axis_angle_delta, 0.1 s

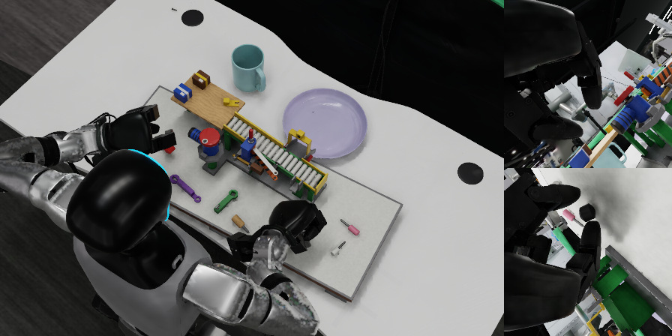R 290 -144 54, 26 -45 -86, 86 51 -1, 28, tips -10 65 131, -8 103 129, -48 45 62. L 277 197 182, 86 0 -52, -14 96 -24, 25, tips 5 -73 131, 6 -102 130, -40 -46 63. Camera -286 -384 1383, 42 27 -86, 55 -84 0

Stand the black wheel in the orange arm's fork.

right position: 0.0 0.1 0.5; rotation: 0.87 0.49 0.00 10.9; gripper: 3.4; thumb: 0.0 0.1 0.0; index: 0.0 -0.1 0.0
left position: 0.0 0.0 0.0; rotation: 0.55 -0.77 -0.33 0.1; gripper: 2.2; thumb: 0.0 0.1 0.0; index: 0.0 -0.1 0.0
